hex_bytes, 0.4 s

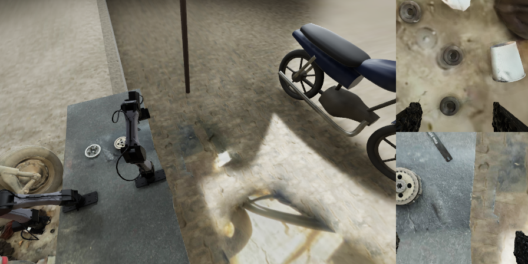R -372 939 794, -16 90 41, 93 0 36, 94. L -1038 1422 263, -37 93 2, 4 0 100, 59. Camera 1509, 0 81 59, 100 0 0

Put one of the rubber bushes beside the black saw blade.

8008008008008008000007948058C67FB7FE80461D
